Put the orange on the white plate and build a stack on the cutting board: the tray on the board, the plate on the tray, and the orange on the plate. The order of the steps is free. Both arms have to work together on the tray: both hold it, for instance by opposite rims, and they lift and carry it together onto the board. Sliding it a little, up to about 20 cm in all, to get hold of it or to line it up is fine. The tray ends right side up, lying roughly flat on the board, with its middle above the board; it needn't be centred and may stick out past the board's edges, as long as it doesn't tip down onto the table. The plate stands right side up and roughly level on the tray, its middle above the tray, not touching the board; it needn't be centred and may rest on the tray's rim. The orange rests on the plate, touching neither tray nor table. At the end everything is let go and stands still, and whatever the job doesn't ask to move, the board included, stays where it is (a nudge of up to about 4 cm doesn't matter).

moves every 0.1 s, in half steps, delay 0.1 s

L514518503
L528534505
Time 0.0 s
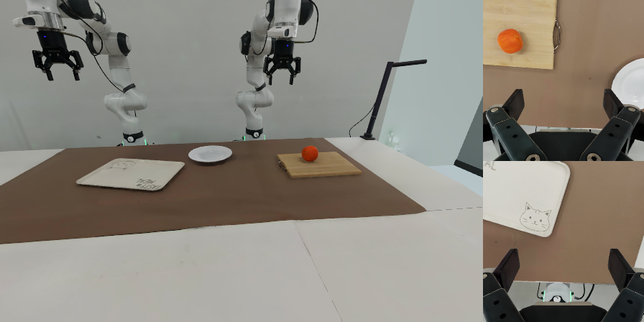C523 R329515475500600499401499485088e318471592 L538521494498600507402500481087e522474605

L552562507497500500500
L569584509
L585600516493502499500
L589608523493504499500
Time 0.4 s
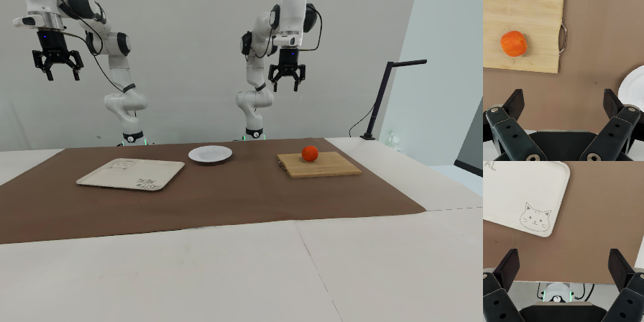C523 R329515475500600499401499485088e318471592 L545529493498600507402500480087e523474605

L589608529493504499500
L588606533493504499500
L587604534491504497500
L587602532491504497500
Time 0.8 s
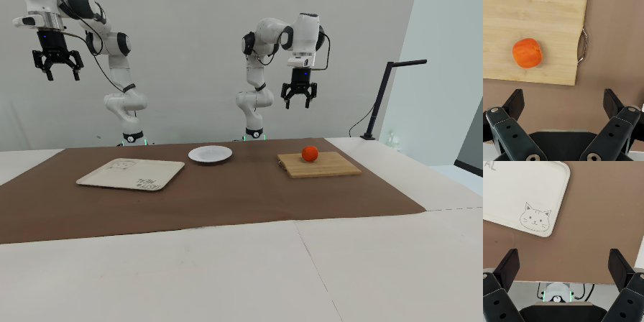C523 R329515475500600499401499485088e318471592 L559547495498600505402499480087e525473606

L584604532491504497500
L582606527493504496500
L571612522494504497500
L564618515496504499500
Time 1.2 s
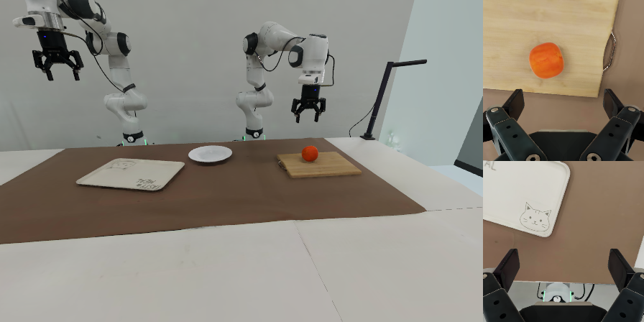C523 R329515475500600499401499485088e318471592 L572563498499600502402500480087e527474606

L545614508
L528608503
L513584498
L504564496496502501500
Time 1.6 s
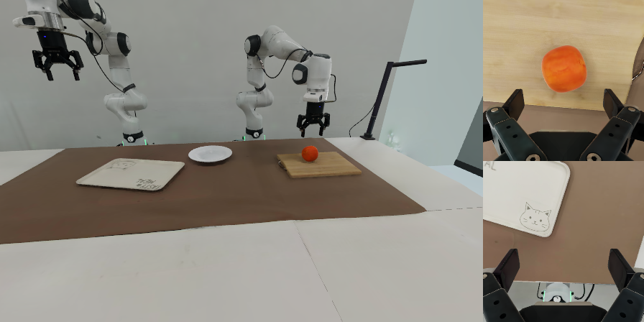C523 R329515475500600499401499485088e318471592 L580581501501600503402501481087e529475602

L500534494494502503500
L499512496494502503500
L499500496494502503500
L500496497494502503500
